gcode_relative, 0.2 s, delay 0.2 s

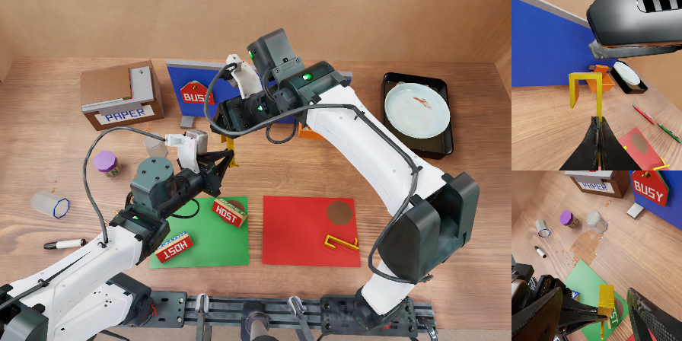R 333 57 255, 19 65 -73, 61 -66 -43, 59. L 293 60 193, 72 -66 -21, -52 -71 47, 3. Camera -47 1 799, 45 0 -89, 1 -100 1

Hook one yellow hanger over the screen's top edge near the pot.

T1 G91 G1 X0.1 Y0.5 Z-1.8 A-0.1 B0.2 C-0.1 S58.1
T2 G91 G1 X0.0 Y0.0 Z0.0 A0.0 B0.0 C0.0 S0.0
